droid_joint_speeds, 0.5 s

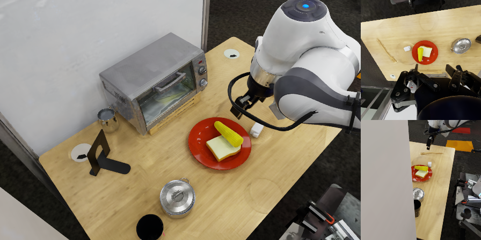R joints -1 -22 5 -127 -6 116 10, 488 19 347, 17 -11 -98, 9 99 -9, 88. Camera 262 486 902, 46 -42 -78, -67 -74 0

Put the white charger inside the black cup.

[-0.24, 0.72, -0.28, 0.05, 0.16, 0.45, 0.99, 0.00]
